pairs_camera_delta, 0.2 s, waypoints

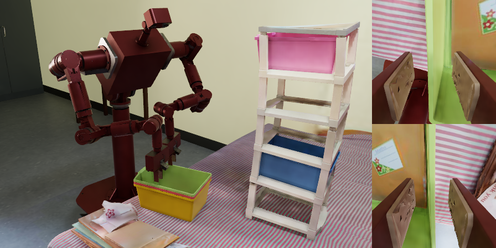R -131 253 1612, 0 94 34, -44 31 -84, 26. L -74 196 1812, 5 90 43, -44 40 -80, 31. Camera 1000, 0 -94 -34

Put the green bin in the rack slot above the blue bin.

R: position x=+0 y=+7 z=+3 rotation rx=+0.1 ry=+0.1 rz=-0.2 grip=+1 | L: position x=+1 y=+11 z=+5 rotation rx=+0.0 ry=-0.2 rz=+0.1 grip=-1
